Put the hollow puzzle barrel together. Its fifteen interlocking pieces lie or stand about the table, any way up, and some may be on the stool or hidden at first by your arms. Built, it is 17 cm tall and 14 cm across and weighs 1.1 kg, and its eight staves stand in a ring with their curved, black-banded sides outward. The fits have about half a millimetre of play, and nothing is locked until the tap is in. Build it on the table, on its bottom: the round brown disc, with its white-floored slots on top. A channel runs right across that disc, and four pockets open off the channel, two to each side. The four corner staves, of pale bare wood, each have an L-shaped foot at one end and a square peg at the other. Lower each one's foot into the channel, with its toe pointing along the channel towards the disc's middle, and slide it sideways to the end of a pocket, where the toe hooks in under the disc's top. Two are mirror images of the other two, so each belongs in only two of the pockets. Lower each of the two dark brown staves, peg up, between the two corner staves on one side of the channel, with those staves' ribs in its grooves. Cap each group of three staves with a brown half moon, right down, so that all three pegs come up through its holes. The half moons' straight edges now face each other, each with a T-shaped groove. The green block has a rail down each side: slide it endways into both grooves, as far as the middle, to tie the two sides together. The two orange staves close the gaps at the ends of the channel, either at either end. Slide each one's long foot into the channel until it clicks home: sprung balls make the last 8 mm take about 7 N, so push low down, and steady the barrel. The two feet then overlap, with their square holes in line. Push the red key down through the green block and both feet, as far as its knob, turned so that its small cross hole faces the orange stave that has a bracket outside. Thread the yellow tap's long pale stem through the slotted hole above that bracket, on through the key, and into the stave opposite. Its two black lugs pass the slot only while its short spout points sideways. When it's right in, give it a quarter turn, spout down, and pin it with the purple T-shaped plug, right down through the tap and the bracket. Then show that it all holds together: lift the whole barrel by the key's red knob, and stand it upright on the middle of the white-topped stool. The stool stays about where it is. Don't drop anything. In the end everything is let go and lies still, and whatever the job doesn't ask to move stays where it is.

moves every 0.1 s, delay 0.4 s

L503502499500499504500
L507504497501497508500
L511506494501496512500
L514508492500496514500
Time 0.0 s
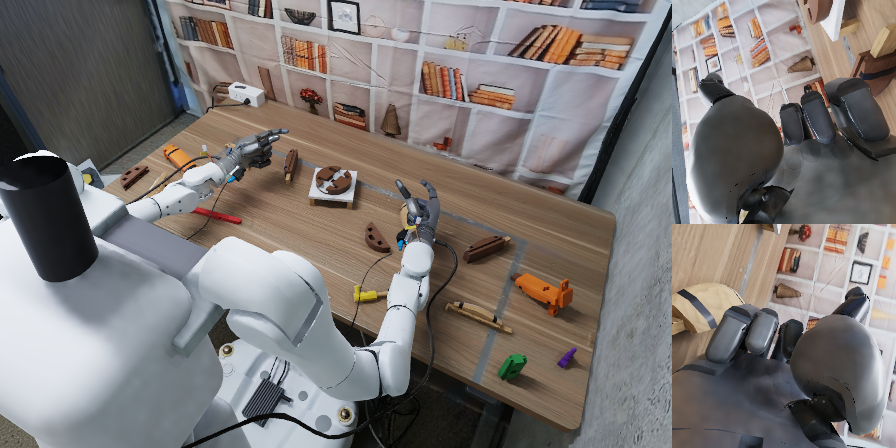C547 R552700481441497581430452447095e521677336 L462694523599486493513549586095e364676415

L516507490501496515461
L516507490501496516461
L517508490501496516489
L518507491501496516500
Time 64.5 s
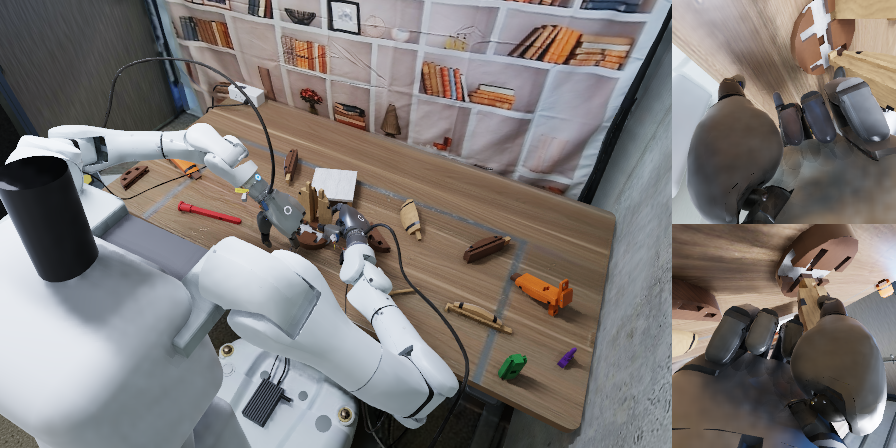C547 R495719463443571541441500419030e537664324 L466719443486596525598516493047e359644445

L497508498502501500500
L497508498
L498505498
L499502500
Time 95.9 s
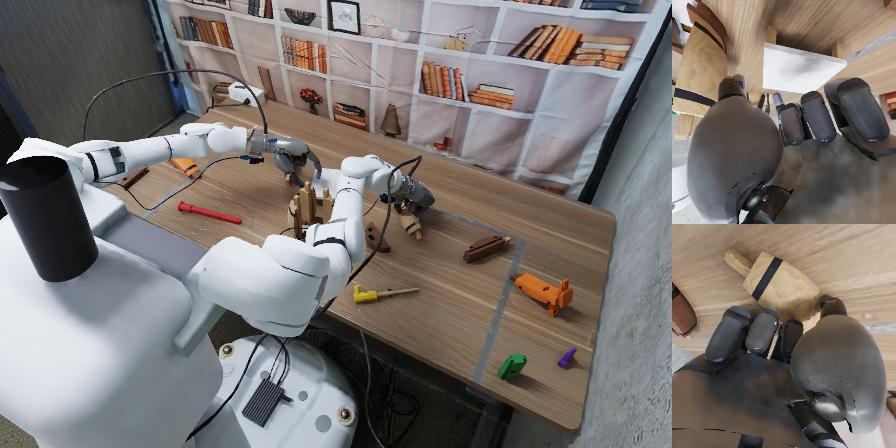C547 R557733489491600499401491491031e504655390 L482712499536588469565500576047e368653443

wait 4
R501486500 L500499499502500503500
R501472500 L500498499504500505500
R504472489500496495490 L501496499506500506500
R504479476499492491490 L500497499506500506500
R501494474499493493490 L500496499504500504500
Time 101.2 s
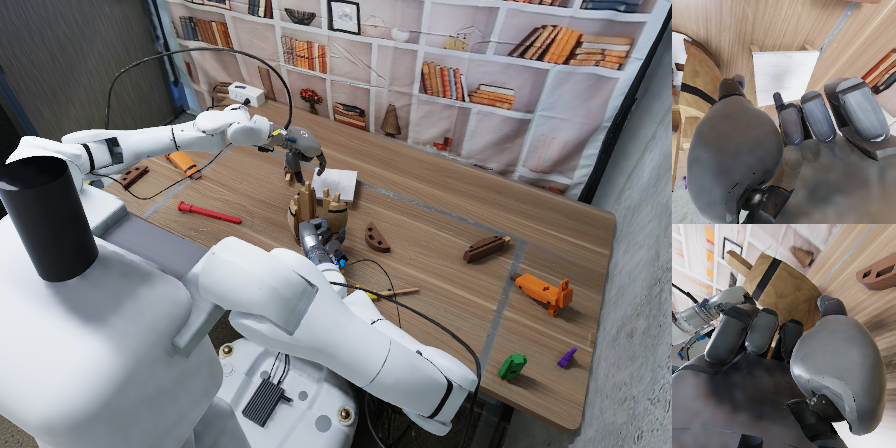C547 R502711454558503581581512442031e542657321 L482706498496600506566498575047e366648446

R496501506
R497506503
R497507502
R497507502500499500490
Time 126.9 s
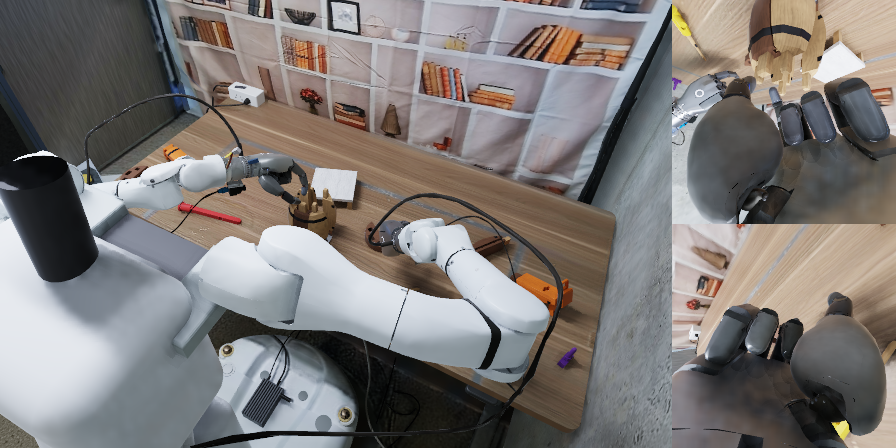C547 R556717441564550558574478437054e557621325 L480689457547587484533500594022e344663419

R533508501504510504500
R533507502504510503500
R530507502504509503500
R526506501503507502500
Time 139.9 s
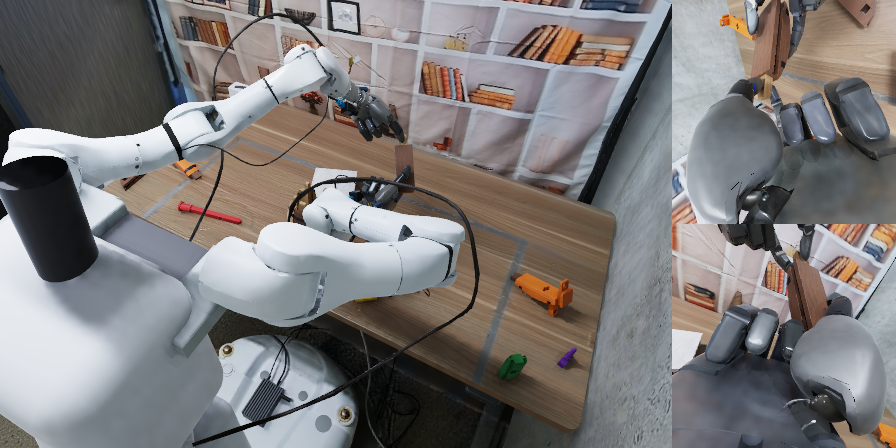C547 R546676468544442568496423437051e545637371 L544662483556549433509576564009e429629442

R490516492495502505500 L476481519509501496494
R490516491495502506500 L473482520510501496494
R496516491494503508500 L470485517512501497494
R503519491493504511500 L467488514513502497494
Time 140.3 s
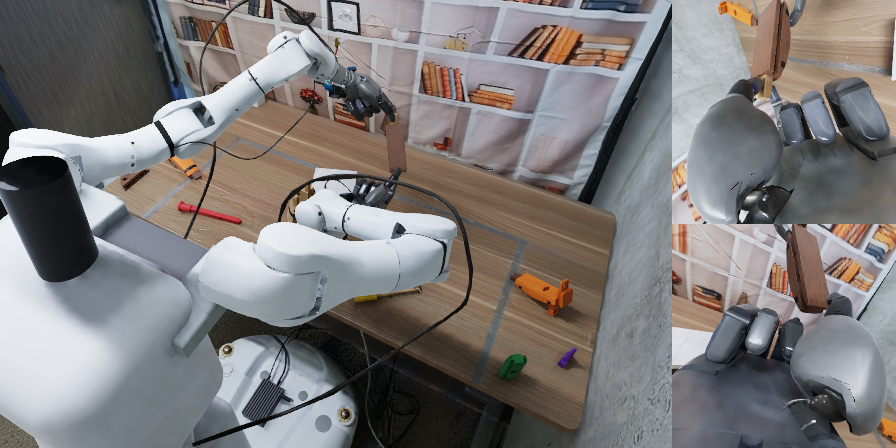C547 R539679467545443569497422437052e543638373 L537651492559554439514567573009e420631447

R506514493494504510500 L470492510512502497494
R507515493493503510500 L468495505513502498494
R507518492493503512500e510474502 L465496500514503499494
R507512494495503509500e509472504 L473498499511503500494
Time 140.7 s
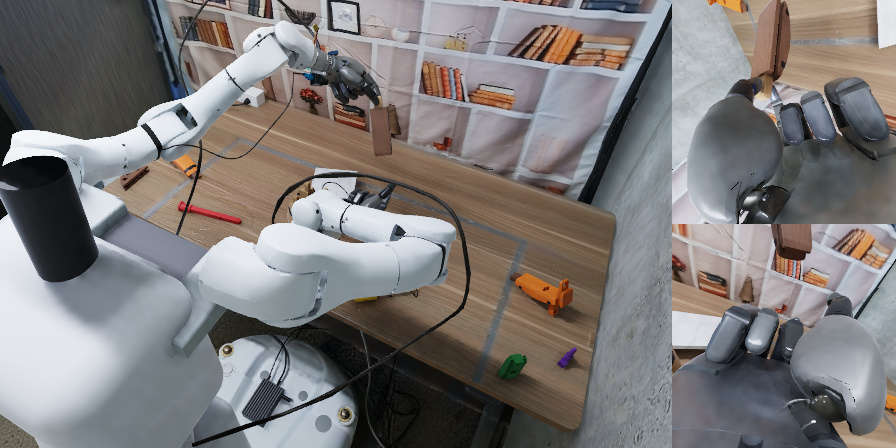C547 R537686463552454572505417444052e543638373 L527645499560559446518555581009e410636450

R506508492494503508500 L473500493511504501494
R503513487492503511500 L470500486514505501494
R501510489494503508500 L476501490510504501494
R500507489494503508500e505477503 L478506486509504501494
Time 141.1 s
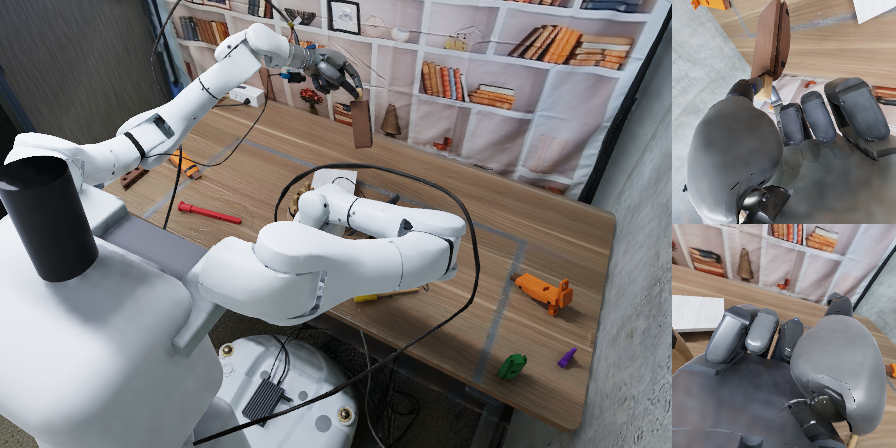C547 R540694460563473573517413453052e546633372 L513642501560568457523537590009e395643451

R499511486492504510500e506472503 L476509480512506502494
R502505489494503507500 L479509481511505502494
R501505489495503507500 L482514480509505502494
R496509485493503509500 L482517476509506503494
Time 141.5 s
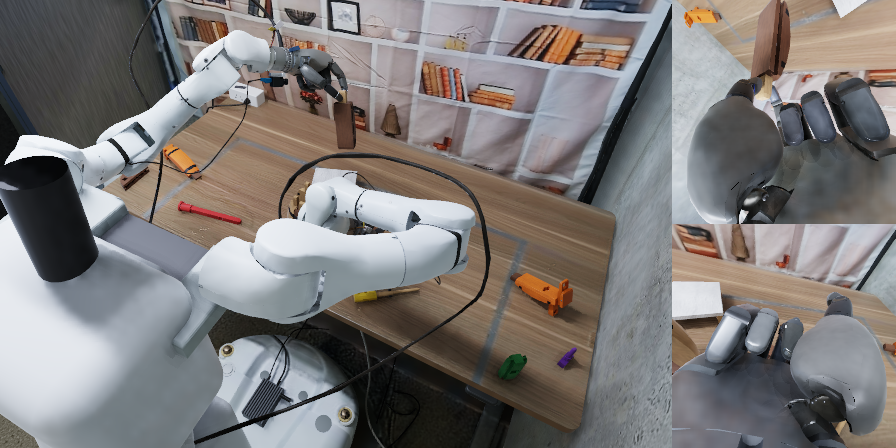C547 R540701454569491572527411462052e548627372 L504642496556575464528523593009e383647449

R495508485493503509500e504482499 L481520474509506503494e468505489
R493506484493504510500e503479500 L483523474509506503494
R491506480491505511500 L485526474508506503494
R493504486494504508500 L490521481504504503494
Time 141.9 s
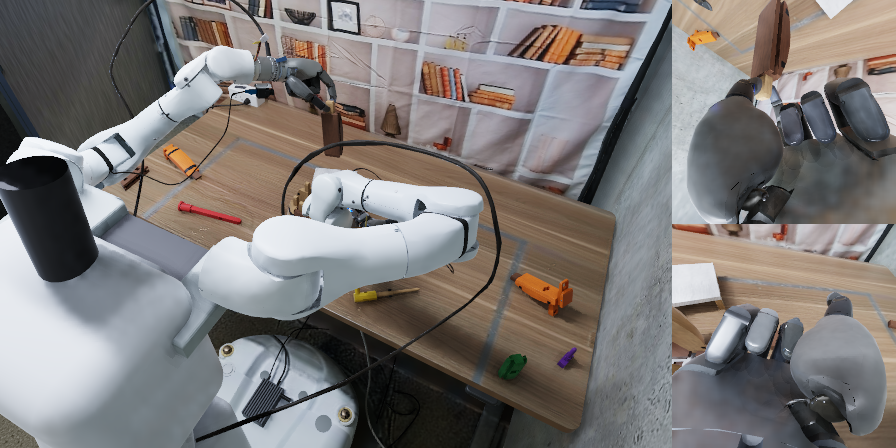C547 R539704449572504570535412469052e550620372 L497645488552580471535511593009e374651446

R492504485494504509500 L493520489502502502494
R487507478491505513500 L495520493503501501494
R482504475490505514500e503484496 L496516494
R480500476490506513500e502483498 L498508497
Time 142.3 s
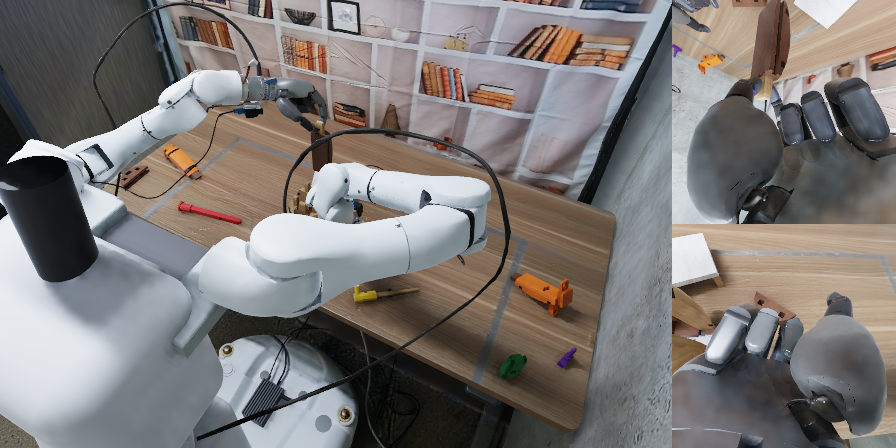C547 R535708441573525563548415478052e551614370 L491654478546586477543502590009e362653441

R489497487495504507500
R489499487495504508500
R481501479492505512500
R487499486494503508500
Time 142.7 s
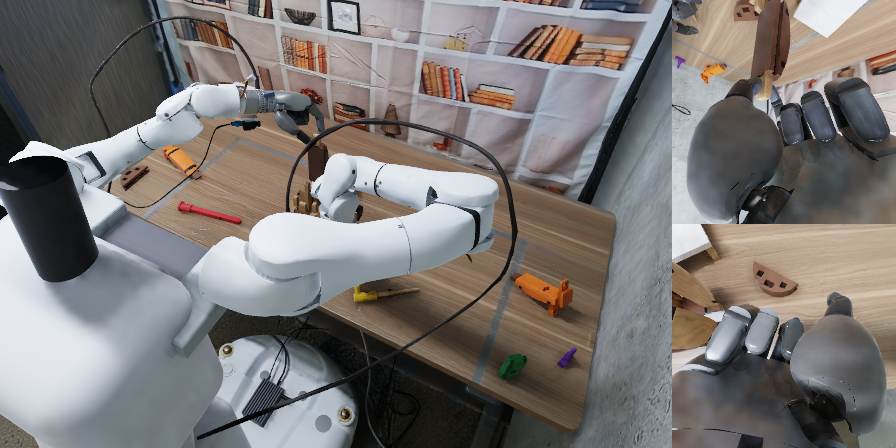C547 R527711430571548552562423486052e553611368 L490659476545586478543500590009e359655438

R487495489495504508500e500488500
R479494483493505511500e501486499
R485494488495504508500
R485494488494504508500
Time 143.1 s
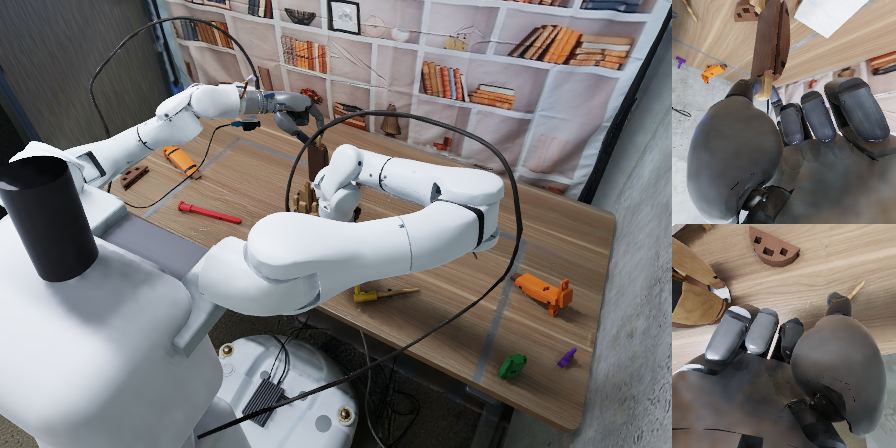C547 R521711424567560545570430489052e553608367 L490659476545586478543500590009e359655438

R478492483492506511500
R483493487494504508500
R484491489495504508500
R478489485493505511500
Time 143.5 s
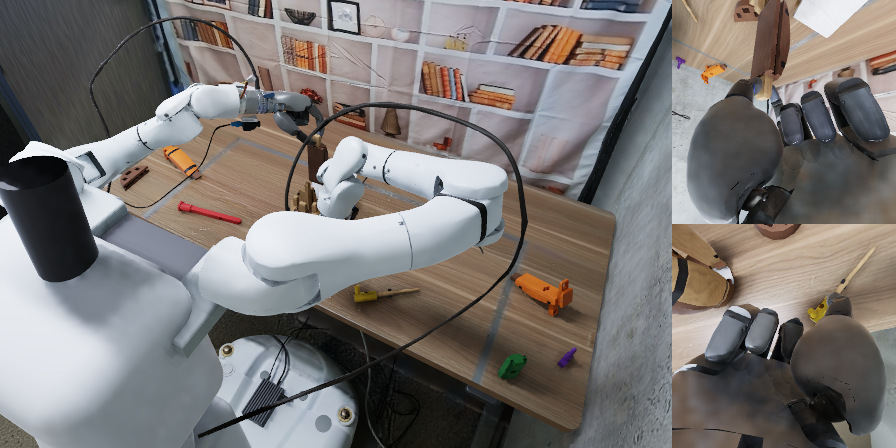C547 R513709417559573534579440491052e554605367 L490659476545587478543500590009e359655438

R483490489495504509500
R483488492495505508500e499489500
R477484489493506511500e499488501
R482486492494504508500
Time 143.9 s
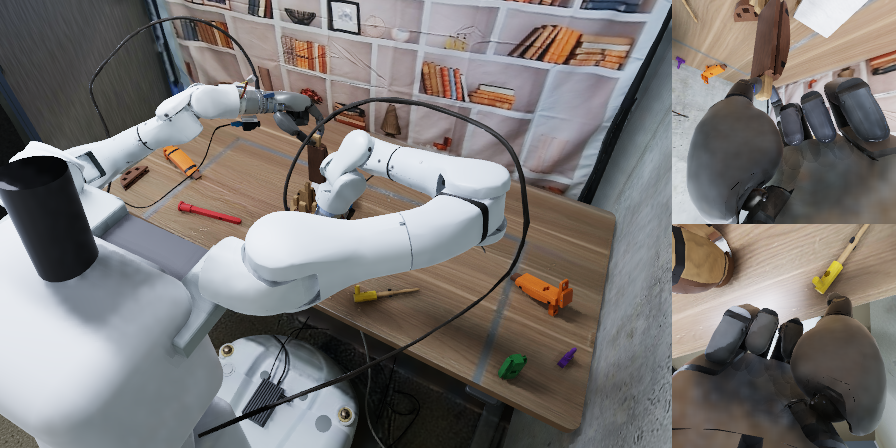C547 R505706411551583523586450491052e554604366 L490659476545587478543500590009e359655438

R483487492494504508500
R477484489493505511500
R481486491495505509500
R482484494495505508500
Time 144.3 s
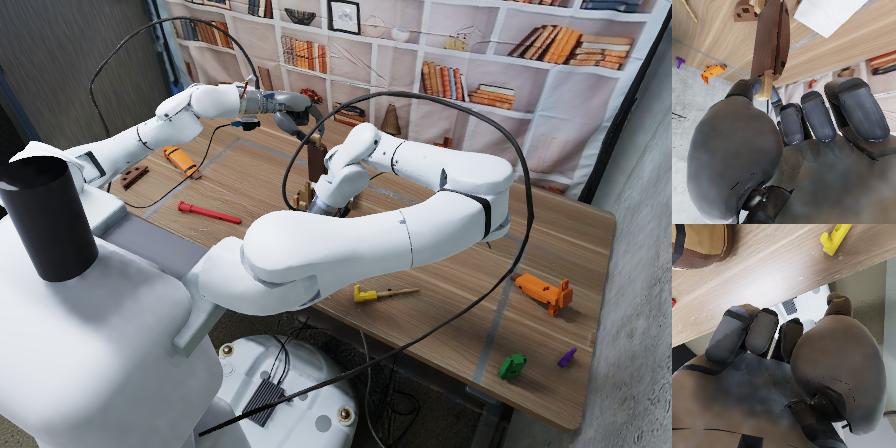C547 R495700406538592511592463489052e554601365 L490659476545587478543500590009e359655438

R478479494493506510500
R482481496494505509500
R483482496494505509500
R478479494493506510500e499492500
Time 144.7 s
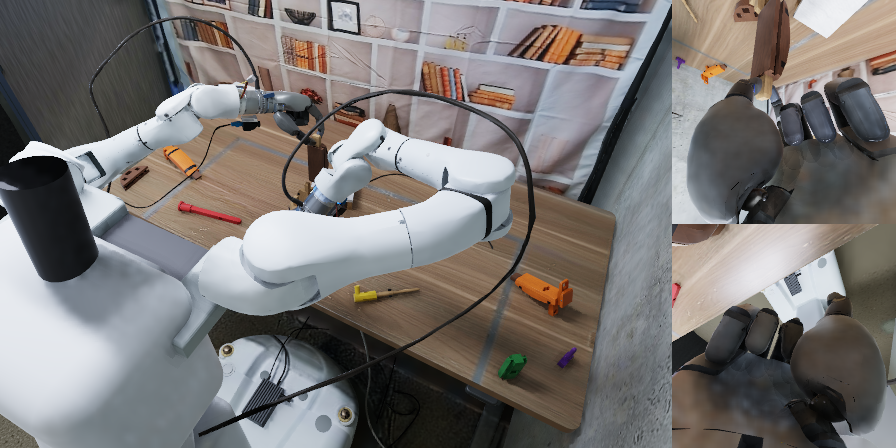C547 R486694402526597500596475485052e554600365 L490659476545587478543500590009e359655438

R482481496495505508500e499492500
R484480499495505508500
R481475500493506511500
R485478501494505509500
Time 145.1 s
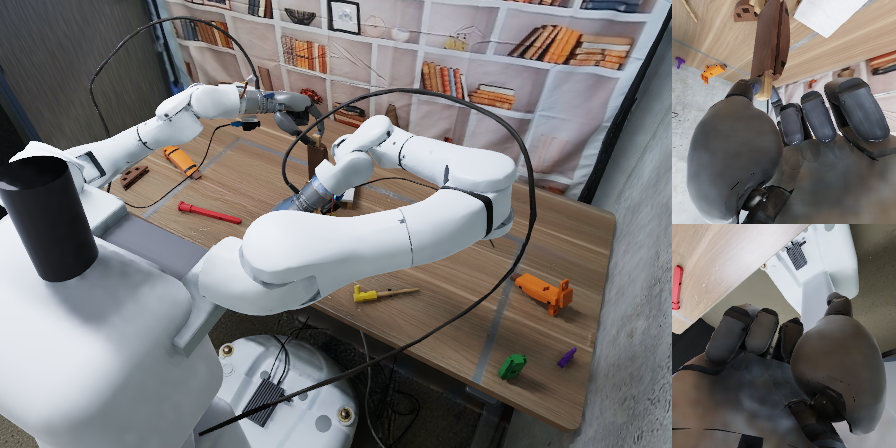C547 R478687400512599491597486480052e554599365 L490659476545587478543500590009e359655438

R485478502495505508500
R482474501494506510500
R485477502495505509500
R487477504494505508500
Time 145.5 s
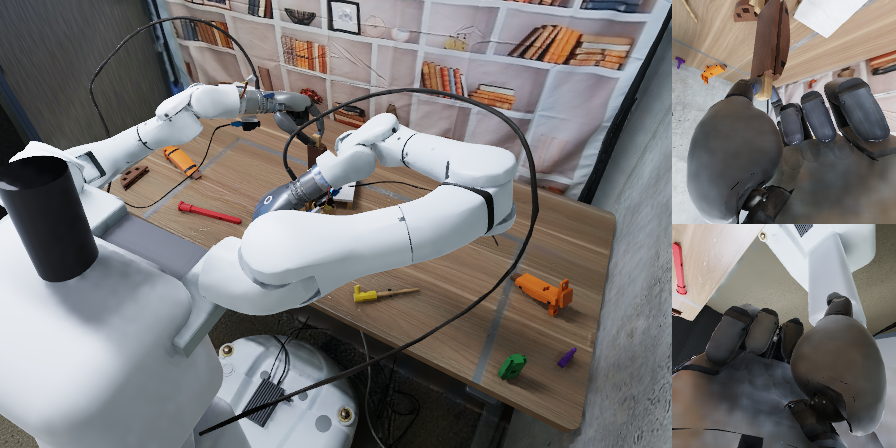C547 R469676399496598480596499473052e554597365 L490659476545587478543500590009e359655438

R487474505494506509500
R489477505495506508500
R495488503497503505500
R496490504497502504500
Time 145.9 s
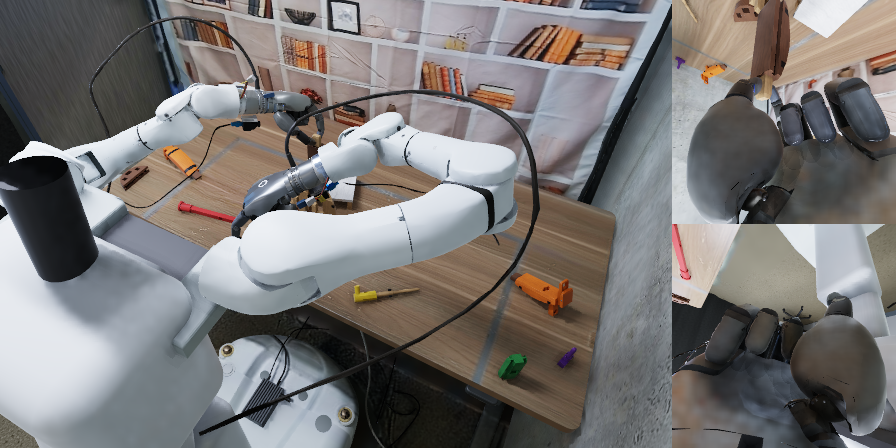C547 R462666399481594473593509465052e554596364 L490659476545587478543500590009e359655438

R495488504497503504500
R495488503497503504500
R497490503498502503500
R497493503498502503500
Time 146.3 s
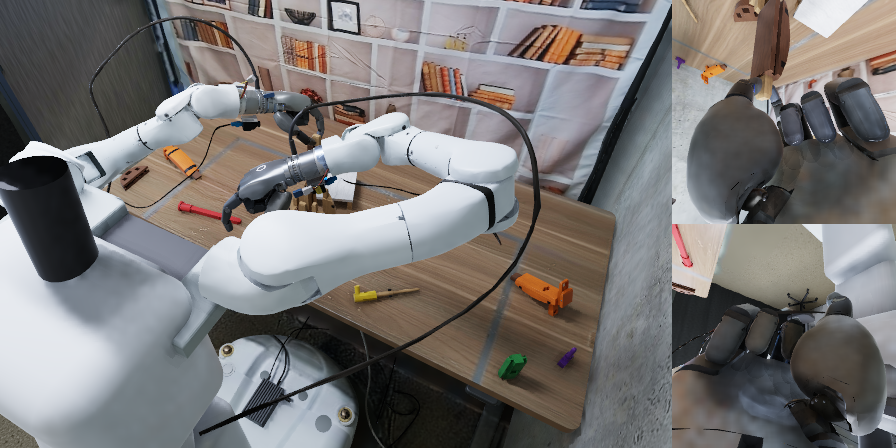C547 R458659401471591469590515459052e554595364 L490659476545587478543500590009e359655438

R498494502499502502500
R498494502499501502500
R498493502498501502500
R497493502498502502500
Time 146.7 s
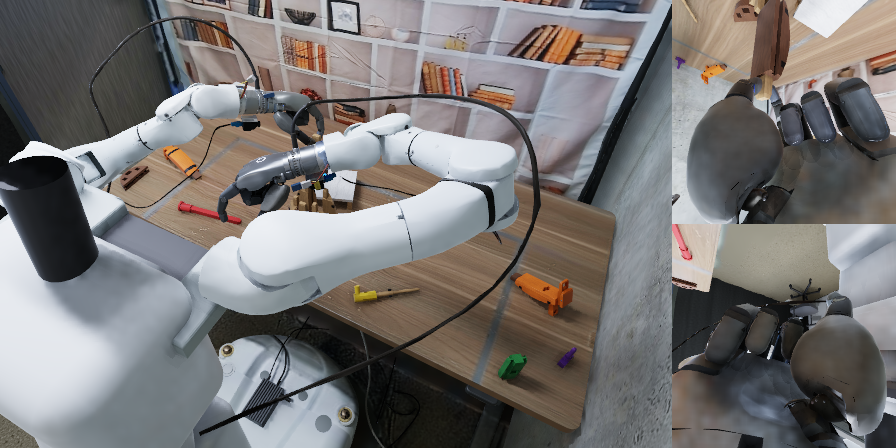C547 R456654402465588467588518456052e554595365 L490659476545587478543500590009e359655438

R499497501
hold
hold
hold
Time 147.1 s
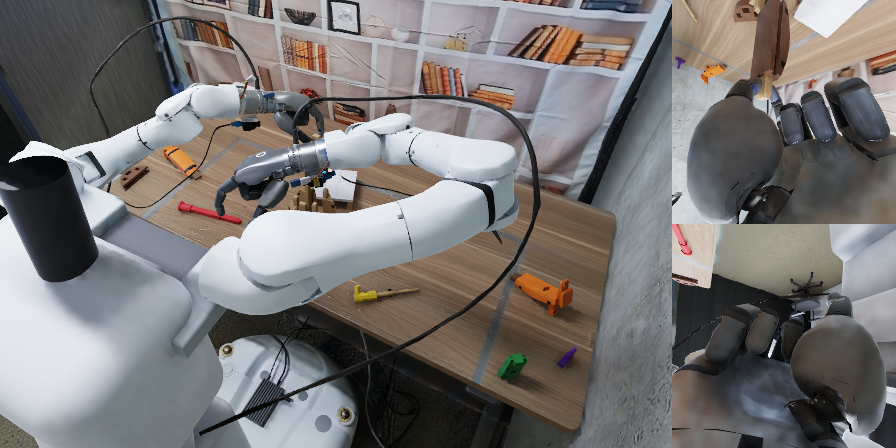C547 R455652403462586466586520453052e554594364 L490659476545587478543500590009e359655438

hold
R494483507496504506500
R488466513493507512500
R490460518492509514500
R494461519491509513500
R496462521491509513500
R496463522491509513500e502506496
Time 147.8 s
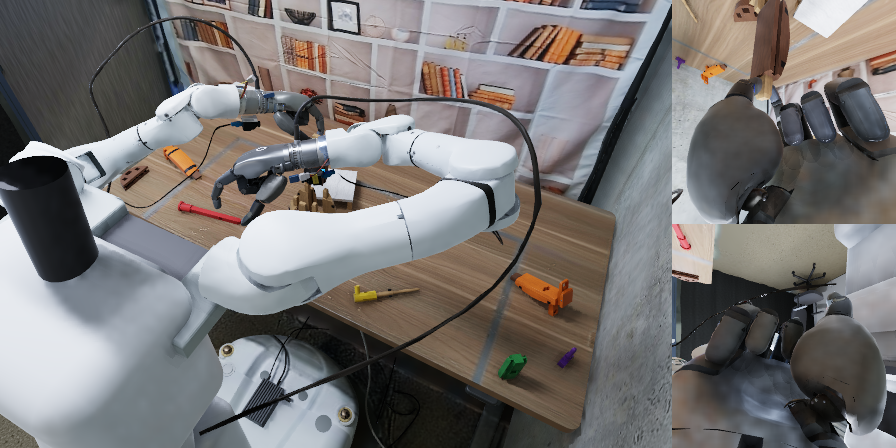C547 R453644406452580464581525447052e554594364 L490659476545587478543500590009e359655438

R500464524491509513500e503509495
R503465526490510513500
R505466527490510512500
R506468528491510512500
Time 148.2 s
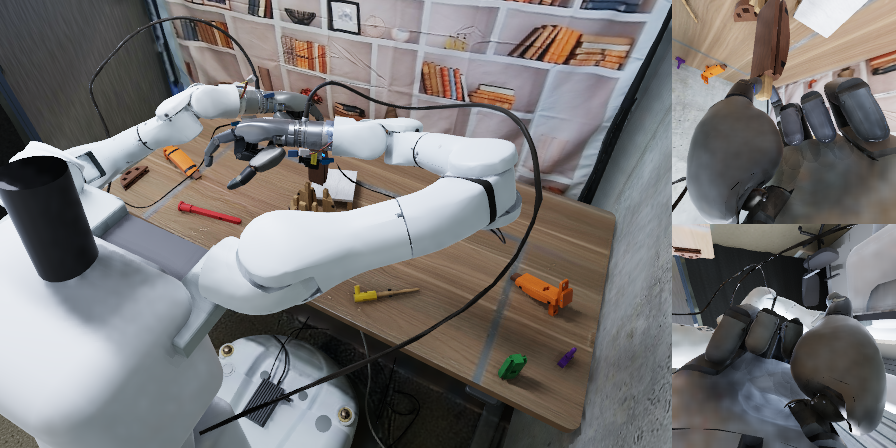C547 R450627415433564462568531433052e554593364 L490659476545587478543500590009e359655438

R509470529491510512500e503508495
R513472531490510512500e504510494
R515473531490510513500
R515473531491510512500
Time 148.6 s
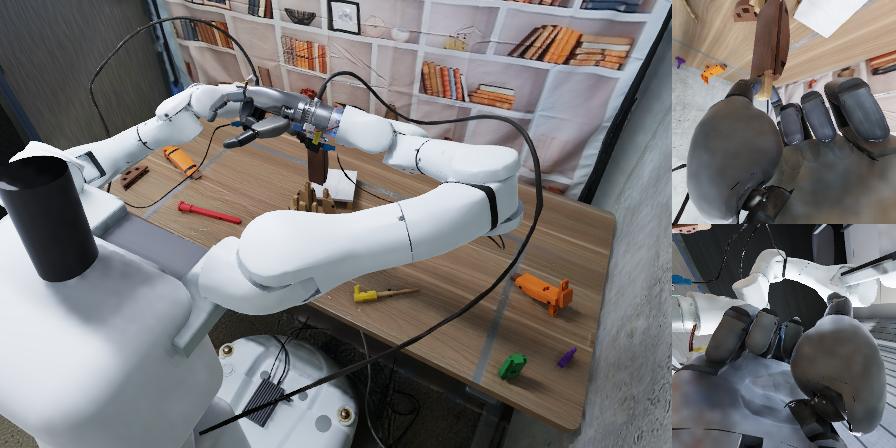C547 R451614425419547465553532421052e554595362 L490659476545587478543500590009e359655438

R516479529491509511500
R517484527492508510500
R514489521493506507500
R515490521493506507500
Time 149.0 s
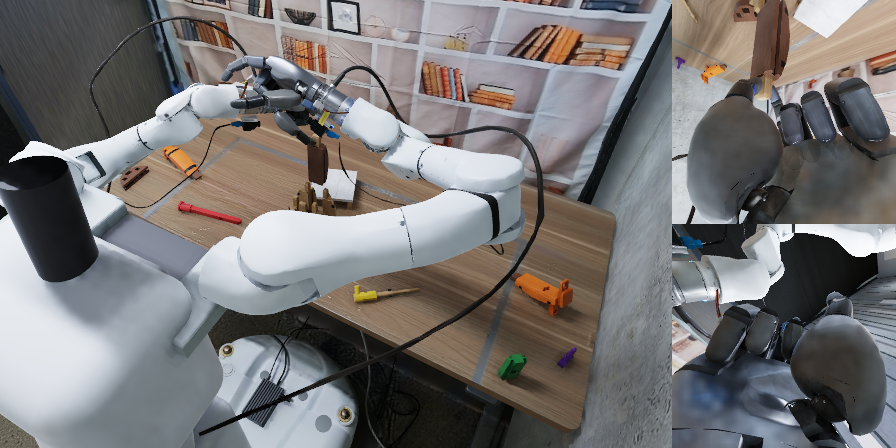C547 R457600440406524474532527409052e555597360 L490659476545587478543500590009e359655438

R517489524492507509500e502507495
R515491521494507507500e502508495
R516493521493507508500
R520493524492508509500
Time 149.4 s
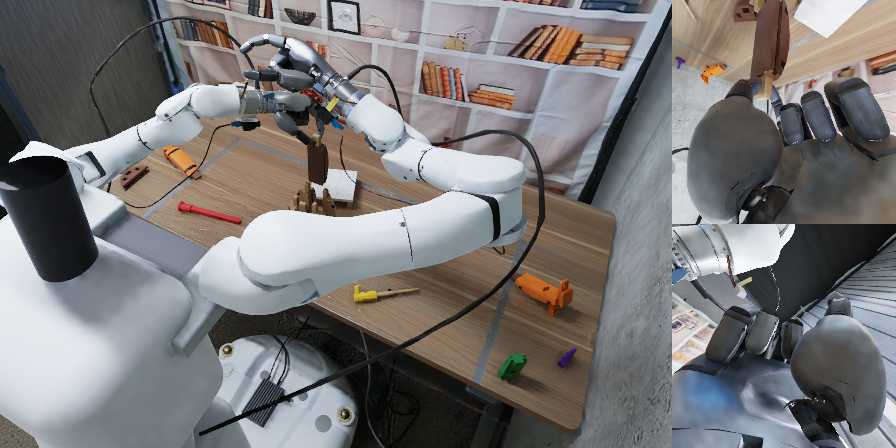C547 R464594450402509482520520404052e556597359 L490659476545587478543500590009e359655438

R517496520493506507500
R518498520493506507500
R521498523492507508500
R519499520493507507500
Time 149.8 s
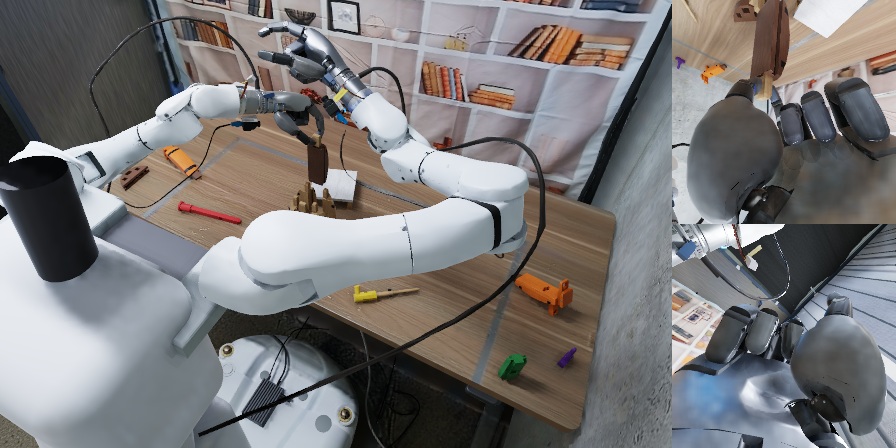C547 R471590460400496493507511401052e556599358 L490659476545587478543500590009e359655438

R519502519493507507500
R522504522491507509500
R519504518492506507500
R519507517492506506500e502508495
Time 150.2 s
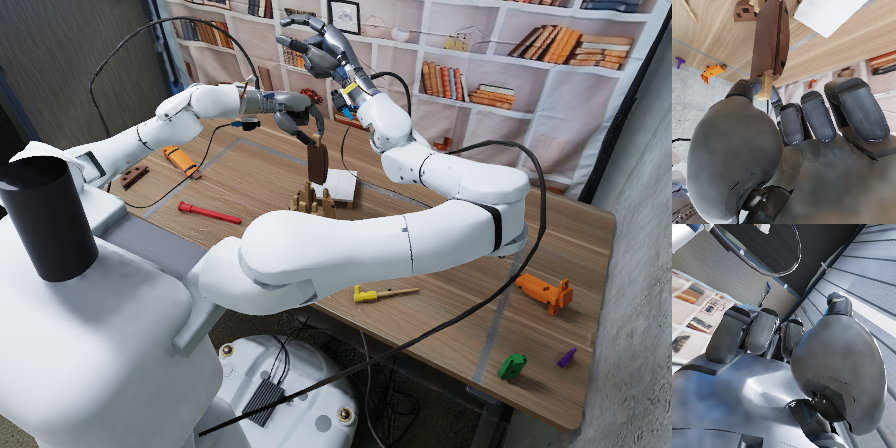C547 R479589468401486503497501400052e557599357 L490659476545587478543500590009e359655438

R523509520491507508500e502509496
R520507517493506507500
R518511515493506507500
R523513518491508508500
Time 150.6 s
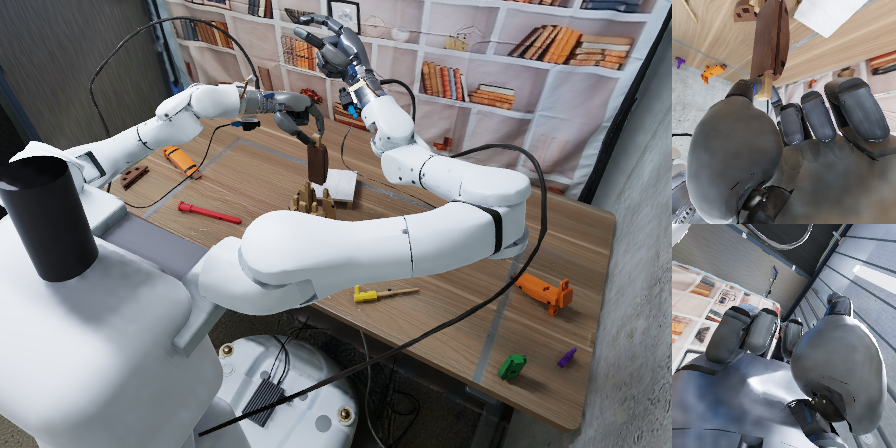C547 R486590476403478513489490401052e557600357 L490659476545587478543500590009e359655438

R519513514492506507500
R518516512492505506500
R521520514490507507500
R518519512491506506500
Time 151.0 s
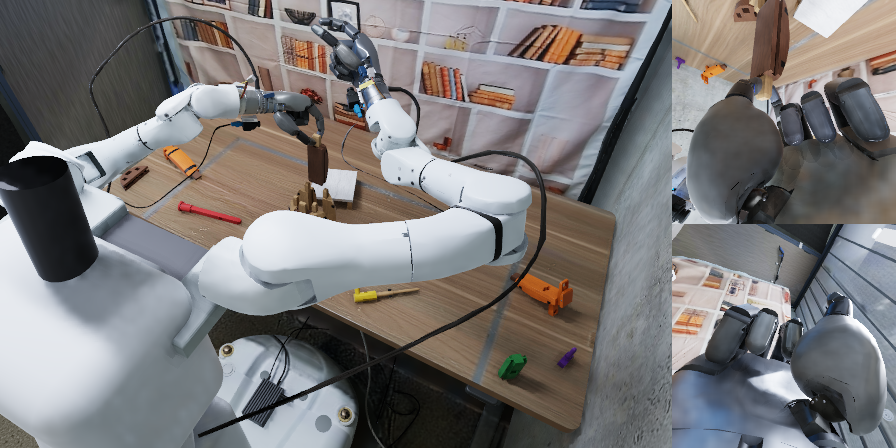C547 R497594484409469528480475405052e557602356 L490659476545587478543500590009e359655438

R516520510491505507500
R519524512490506508500
R516522510492506506500e501509498
R514525507492505506500e501510497
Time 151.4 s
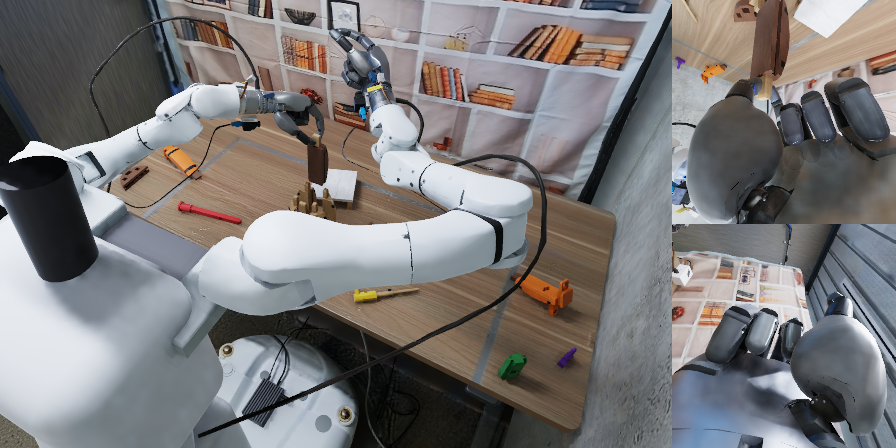C547 R504601490415465539475462411052e557603355 L490659476545587478543500590009e359655438

R516528507490506508500
R515527506490506507500
R511527504491505506500
R512531503490505506500
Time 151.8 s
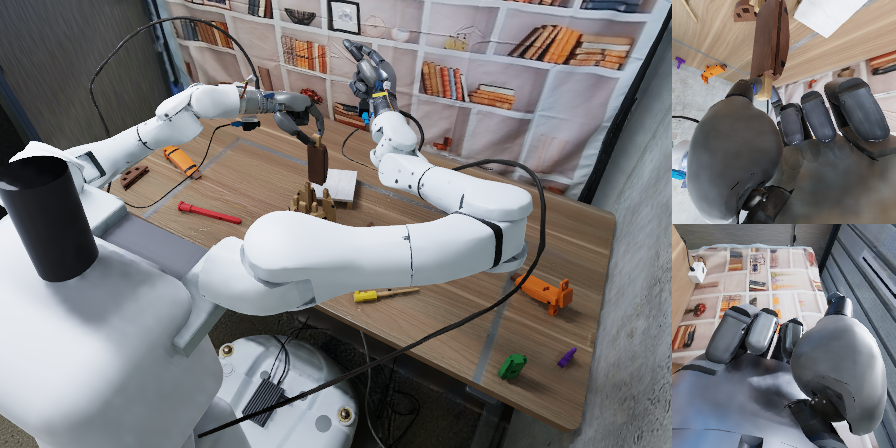C547 R511609494422463550472449419052e558604354 L490659476545587478543500590009e359655438

R511532503491504506500
R509533501491504506500
R509536500490505507500
R507536499490505507500
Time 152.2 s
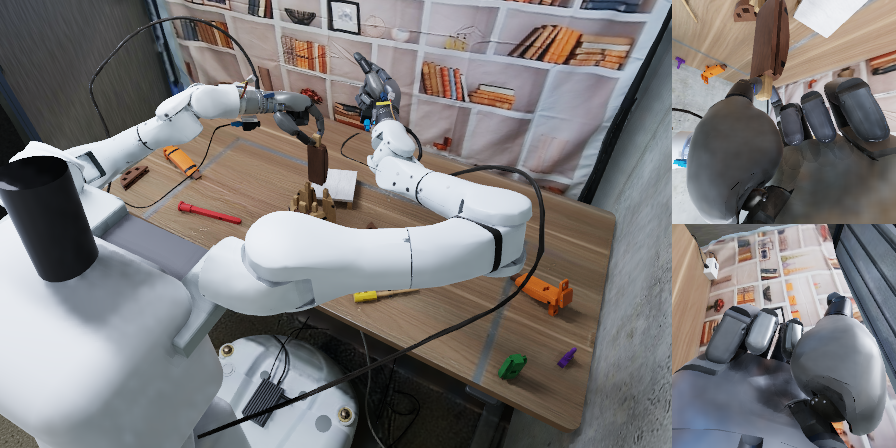C547 R517621496430464562471435430052e558606354 L490659476545587478543500590009e359655438

R504536498490504506500e500512498
R502537496490504506500e500513498
R503538495490504507500
R502538494490503507500
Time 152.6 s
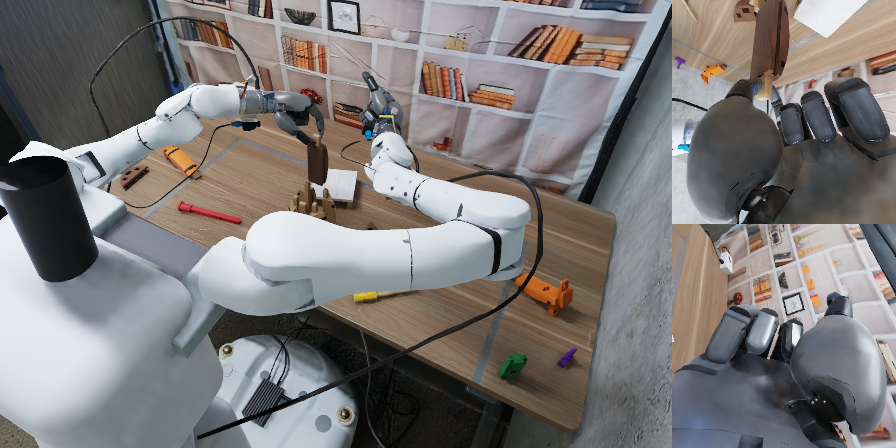C547 R522632497438466570473425440052e558608354 L490659476545587478543500590009e359655438

R500537494490503506500
R499537493490504506500
R497524495494502504500
R495524494495501504500
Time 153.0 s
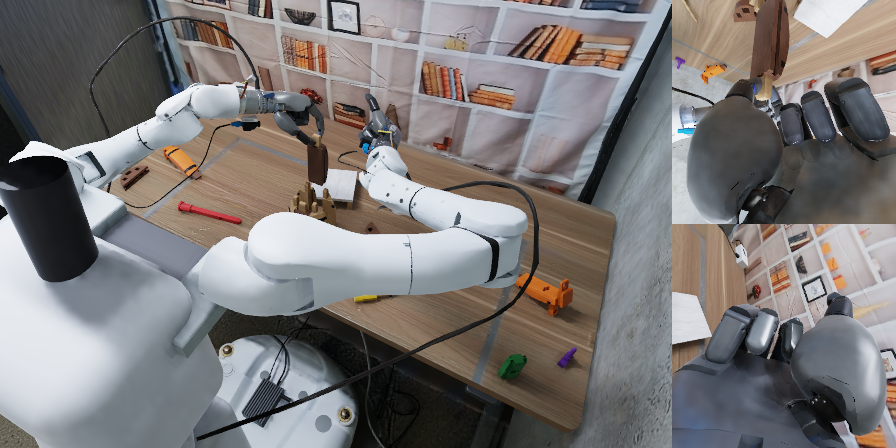C547 R523649495445472579478414454052e558612353 L490659476545587478543500590009e359655438

R496530492493502505500
R495538490491503506500
R496525493494502503500e499511499
R494523492494501503500e499511498
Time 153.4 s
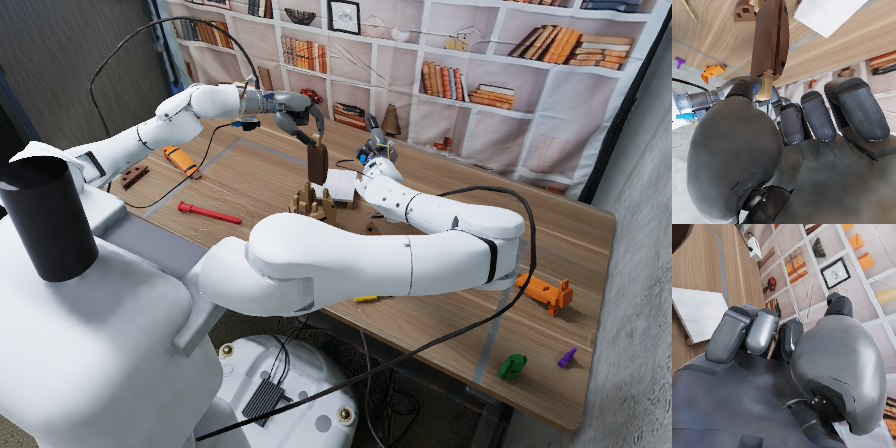C547 R523659493450477584482409464052e557614354 L490659476545587478543500590009e359655438

R493525491494501505500
R493528490493502505500
R494524492494502503500
R494518494496501503500
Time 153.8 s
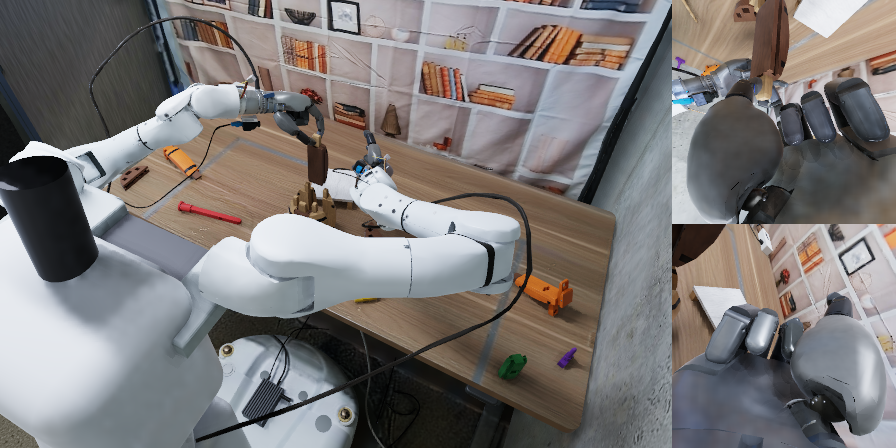C547 R522671490454483587486404474052e557617354 L490659476545587478543500590009e359655438

R496515495497501502500
R497513496497500502500
R497511497497500502500
R498509497
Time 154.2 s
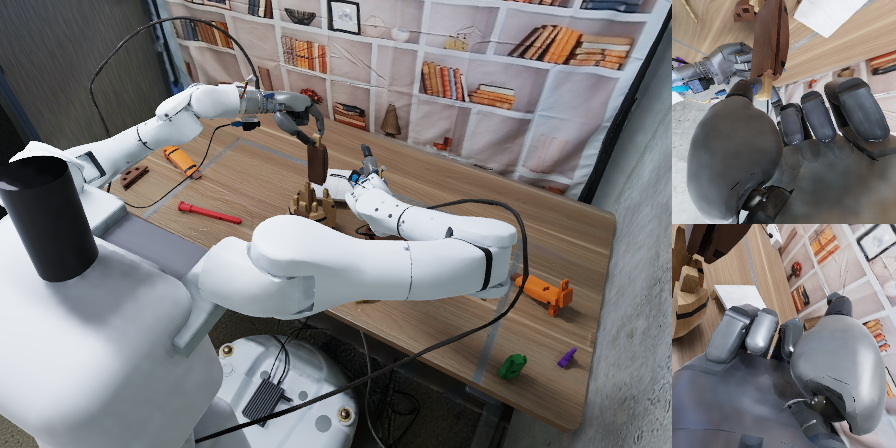C547 R520680487457488589491402482052e557619354 L490659476545587478543500590009e359655438

R498508497499501501500
R498509497498501501500
R498509498
R498506498498500501500
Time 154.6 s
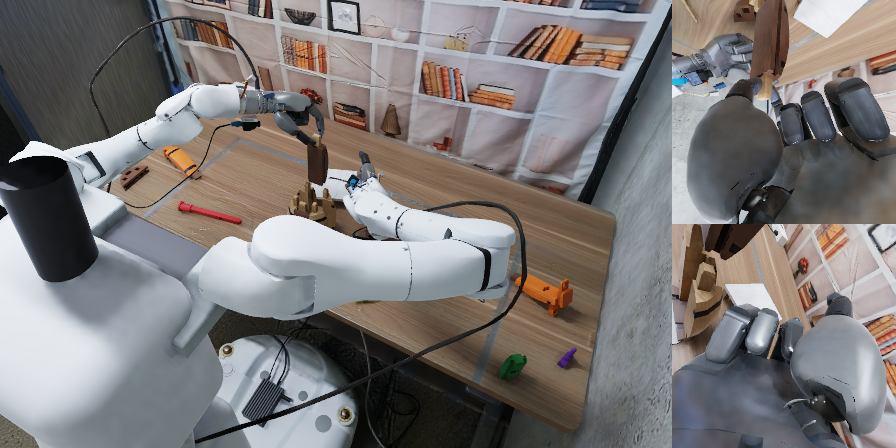C547 R519684485457490590493401485052e556620354 L490659476545587478543500590009e359655438

R499505499
hold
hold
hold
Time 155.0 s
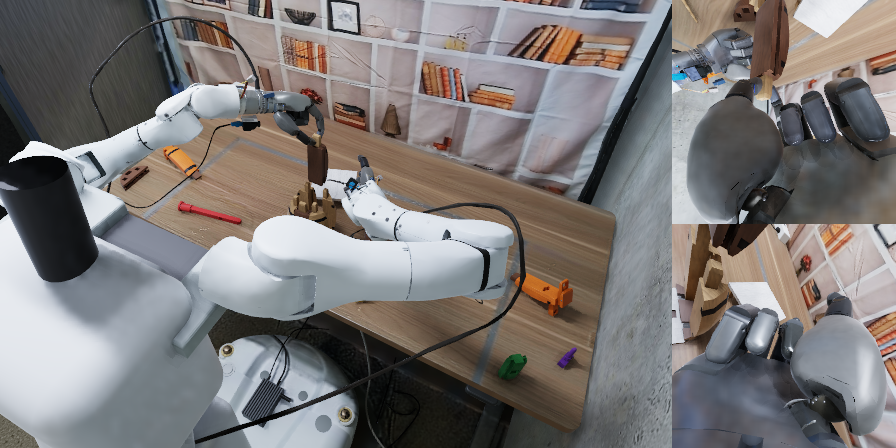C547 R518687484458491590494401488052e556621355 L490659476545587478543500590009e359655438

hold
L500503500502497499494
L500506499504494497494
L500509495502496498494
L500511494
L500508498
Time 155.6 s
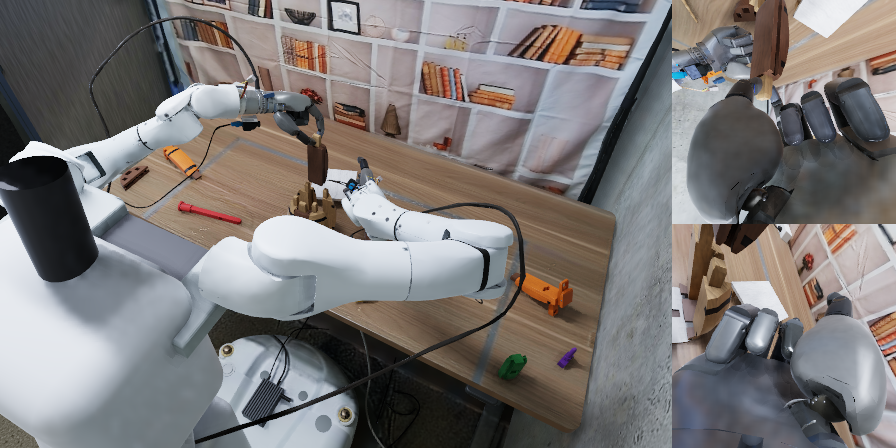C547 R518687484458492590494401488052e556621355 L490658477546587481541497591009e359655438

L500506499
L500509499
L500510499
L499511499
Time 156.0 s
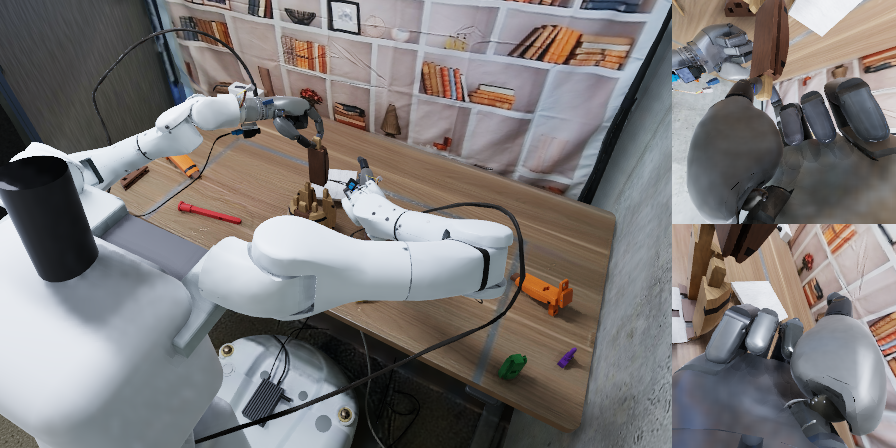C547 R518687484458492590494401488052e556621355 L490661476549586485538495592009e358657436

L500510500
L500510500
L500509500
L500507500
